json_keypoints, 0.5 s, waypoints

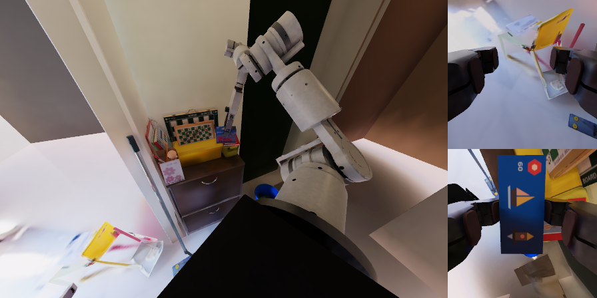R 541 -634 259, 18 20 -96, 64 -77 -4, 54. L 667 430 -233, 74 0 -67, 2 -100 2, 102. Base. Head -50 36. Camera 33 -46 670, 54 -61 -58, -75 -66 -1
{"right": {"points": [519.1, -657.8, 375.0, 517.2, -605.5, 260.9, 564.2, -662.4, 257.9]}, "left": {"points": [578.7, 429.5, -151.7, 668.8, 368.8, -231.3, 666.1, 490.8, -233.9]}, "base": [0.0, 0.0, 0.000], "head": [-0.872, 0.628]}

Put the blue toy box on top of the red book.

{"right": {"points": [541.0, -724.5, 374.7, 566.3, -681.1, 259.7, 579.9, -752.8, 258.8]}, "left": {"points": [578.7, 429.6, -151.7, 668.8, 368.8, -231.2, 666.1, 490.8, -233.8]}}
